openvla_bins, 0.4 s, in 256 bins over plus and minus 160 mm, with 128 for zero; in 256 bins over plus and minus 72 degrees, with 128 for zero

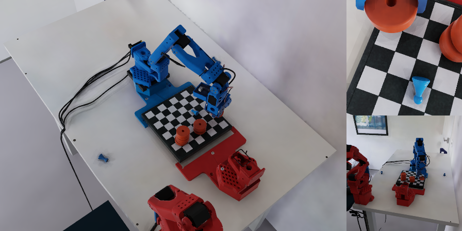R 125 -15 1059, -2 55 83, -61 66 -45, 32. Camera 931, 1 -57 -82

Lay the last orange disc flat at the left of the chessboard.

127 134 133 127 130 128 62
